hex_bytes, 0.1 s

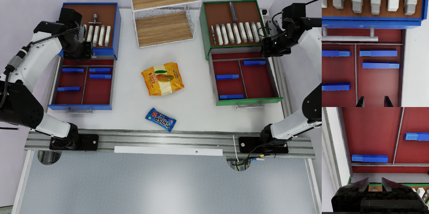R 431 718 513, -4 95 31, -100 -2 -8, 23. L -314 714 493, -1 95 31, 100 1 0, 22. Camera 898, 0 94 35, 100 0 0

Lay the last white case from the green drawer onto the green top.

7FD7FF802800800800C3E8057FF7FA7F98077FCC44
